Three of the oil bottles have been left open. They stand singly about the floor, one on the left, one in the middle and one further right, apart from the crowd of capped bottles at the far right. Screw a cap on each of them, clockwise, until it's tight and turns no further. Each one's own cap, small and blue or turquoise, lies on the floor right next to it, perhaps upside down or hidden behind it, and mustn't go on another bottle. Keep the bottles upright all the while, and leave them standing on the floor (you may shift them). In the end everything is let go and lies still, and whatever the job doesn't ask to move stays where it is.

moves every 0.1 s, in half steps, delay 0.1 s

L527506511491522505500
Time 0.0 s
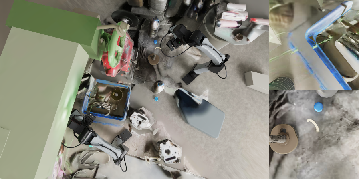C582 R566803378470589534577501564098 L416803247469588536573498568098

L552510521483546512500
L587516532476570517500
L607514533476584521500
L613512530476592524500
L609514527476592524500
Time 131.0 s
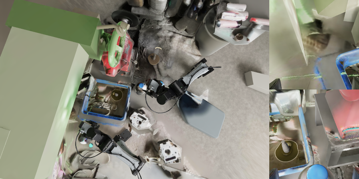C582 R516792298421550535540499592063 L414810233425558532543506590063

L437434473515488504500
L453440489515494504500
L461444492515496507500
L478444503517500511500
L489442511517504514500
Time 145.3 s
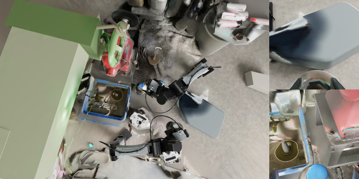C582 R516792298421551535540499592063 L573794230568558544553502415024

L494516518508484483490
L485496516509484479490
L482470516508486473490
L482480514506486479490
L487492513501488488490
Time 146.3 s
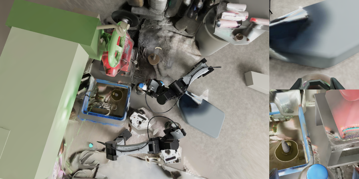C582 R516792298421551535540499592063 L573808230569555546555501416024

L499514504495492506490
L501514506495494506490
L499514504495494506490
L499514504495494506490
L499514504496494505490
L502512504496494505490
L499514504495494506490
L499514504495494506490
L499514504496494505490
L500514503496494505490
L499514504495494506490
L499514504495494506490
L499514504495494506490
L499514504496494505490
L502512504496494505490
L499514504495494506490
L499514504495494506490
L499514504496494505490
L500514503496494505490
L499514504495494506490
L499514504495494506490
L499514504496494505490
L502514504496494505490
L499514504495494506540
L499514504495494506540
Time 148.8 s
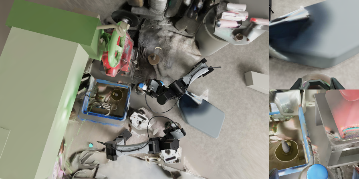C582 R516792298421551535540499592063 L573809231568556547556501417029

L502510504495494503529
L503500505496494499500
L503496505497494498500
L503496505497494498500
L503496505497494498500
L503496505497494498500
L502496507497494498500
L503498505497494498500
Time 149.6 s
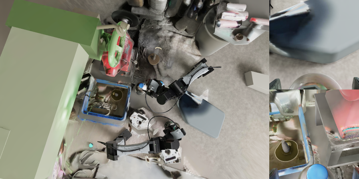C582 R516792298421551535540499592063 L573811230567558546556502417063

L476484492493490499500
L450474479490488500500
L408466491479470494500
L375450507471456482500
L356466535466436478500
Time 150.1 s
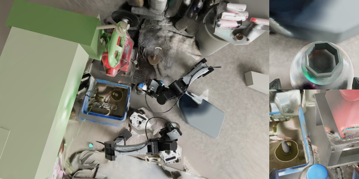C582 R516792298421551535540499592063 L563813228559567545560500420063

L353496548461424482500
L352530559459414491500
L353544558459410494500
L352544549462406490485
L351542541465404490485
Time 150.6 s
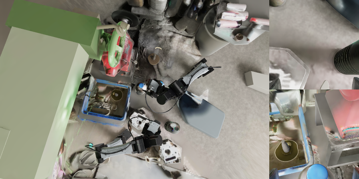C582 R516792298421551535540499592063 L531815236537577551590484459059

L351542531467400490493
L355544523471400492500
L358542513475398493500
L362540504478398496500
L367538495481398498500
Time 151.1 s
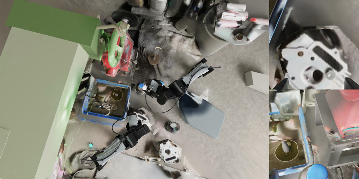C582 R516792298421551535540499592063 L499824242504588547595482526048

L371536490483400502500
L376534484486400505500
L379532479488400509500
L383530472489400511500
L383528467489402514500
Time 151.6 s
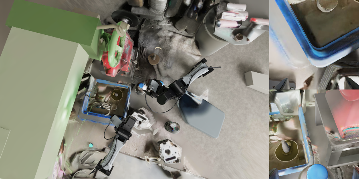C582 R516792298421551535540499592063 L473832240475593528556490582048

L387526462490402520500
L388528458486402522500
L390528452483402525500
L391528448483404525500
L395530443485404526500
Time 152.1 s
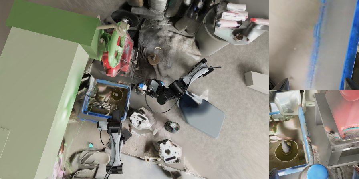C582 R516792298421551535540499592063 L452838232460592495491502600048

L397532440483404528500
L402538431482404526500
L404540425482404526500
L407544417482404526500
L412548411482406526500
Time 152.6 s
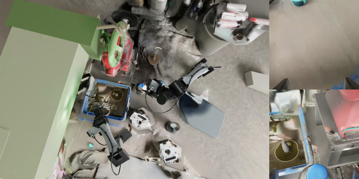C582 R516792298421551535540499592063 L433848221468585459430508571048

L419550406482412524500
L424550405481418521500
L445544414482440516500
L463538428485460513500
L480526444487480510500
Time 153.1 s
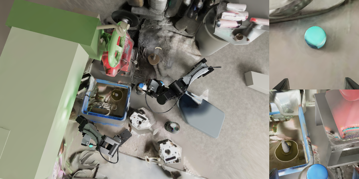C582 R516792298421551535540499592063 L417861205488580441403502523048

L497526449488490503500
L502514461487496500500
L504502472488500499500
L500496480488500499500
L498496483490500500500
